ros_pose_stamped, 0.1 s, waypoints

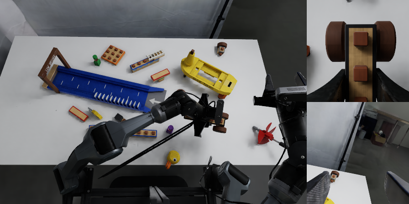R 249 -373 406, 98 -16 -16, -10 -94 32, 65. L 210 -237 148, 0 -61 -79, -95 24 -19, 31. Camera -6 2 851, 38 -2 -92, -1 -100 2
right_pose: {position: {x: 0.2494, y: -0.3730, z: 0.4060}, orientation: {x: 0.757, y: 0.067, z: 0.630, w: 0.159}}
right_gripper: {position: 0.0648}
left_pose: {position: {x: 0.2100, y: -0.2374, z: 0.1478}, orientation: {x: 0.559, y: -0.764, z: 0.260, w: 0.190}}
left_gripper: {position: 0.0313}

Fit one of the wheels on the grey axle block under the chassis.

right_pose: {position: {x: 0.2480, y: -0.3742, z: 0.4118}, orientation: {x: 0.755, y: 0.061, z: 0.633, w: 0.158}}
right_gripper: {position: 0.0653}
left_pose: {position: {x: 0.2077, y: -0.2392, z: 0.1279}, orientation: {x: 0.568, y: -0.759, z: 0.236, w: 0.211}}
left_gripper: {position: 0.0000}
